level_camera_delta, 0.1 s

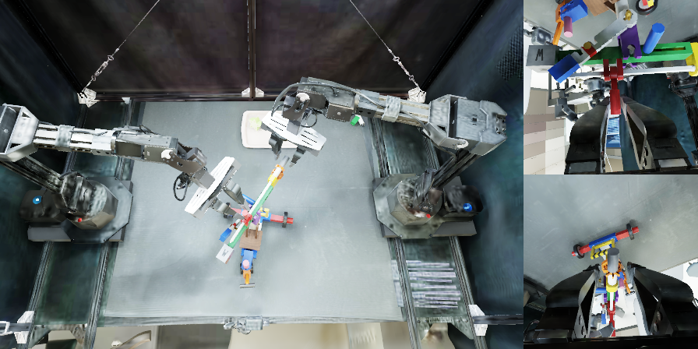R 69 740 378, -10 98 -19, 85 -1 -53, 30. L -31 722 232, 62 70 -35, 54 -7 84, 12. Camera 974, 1 91 42, 100 -2 0

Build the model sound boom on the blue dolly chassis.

R507485509500501501501 L500500500500500500488
